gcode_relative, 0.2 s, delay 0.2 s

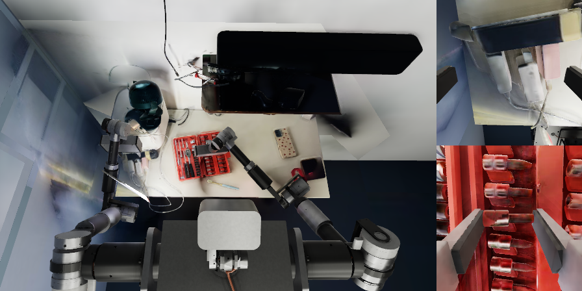R 518 57 35, 28 16 -95, 17 -98 -11, 36. L 473 425 117, 2 1 -100, -1 -100 -1, 82. Camera -21 26 1234, 44 -2 -90, -1 -100 2

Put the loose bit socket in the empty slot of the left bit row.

T1 G91 G1 X0.2 Y0.6 Z-0.2 A-0.1 B-0.1 C0.0 S50.7
